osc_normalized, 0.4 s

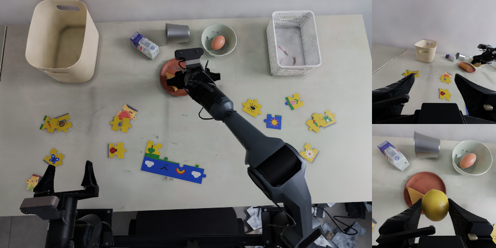R 477 -18 85, 49 6 -87, 11 -99 -1, 56. L 177 313 183, 97 5 -24, 8 -99 11, 100. Camera 156 7 834, 21 -1 -98, -1 -100 0

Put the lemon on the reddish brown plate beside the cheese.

[0.242, 0.104, -0.047, 0.000, -0.016, -0.123, -0.03, 0.000, 0.000, 0.000, 0.000, 0.000, 0.000, -1.00]
